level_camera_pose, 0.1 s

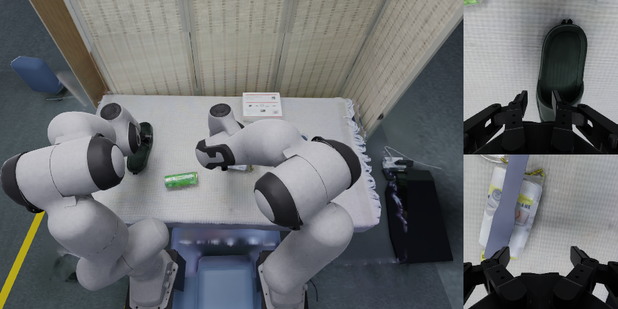R -29 999 545, 1 100 -1, 12 -1 -99, 85. L -392 1005 633, 0 97 24, -100 0 -3, 36. Camera 1131, 1 87 50, 100 -1 0
R493750386501600499512499401085 L402751408500597524400500497036

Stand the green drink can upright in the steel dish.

R473753380472596496515500401085
